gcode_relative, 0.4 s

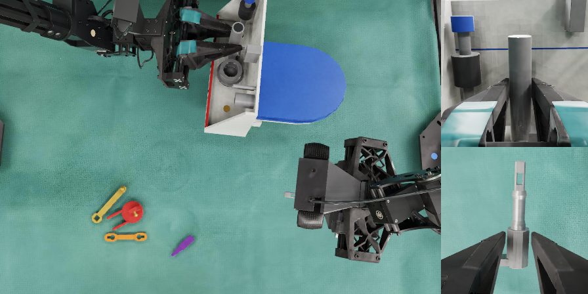R -90 -160 173, 6 25 -97, 99 -11 4, 18. L 151 -22 168, -8 -97 23, -100 8 1, 18. Camera -143 22 801, 20 -4 -98, 2 -100 4

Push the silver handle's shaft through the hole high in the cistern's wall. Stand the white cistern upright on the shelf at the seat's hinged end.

T1 G91 G1 X-0.3 Y1.5 Z1.2 A0.2 B0.0 C2.1 S0.0
T2 G91 G1 X0.4 Y0.1 Z-3.9 A-0.7 B-0.3 C-0.1 S0.0
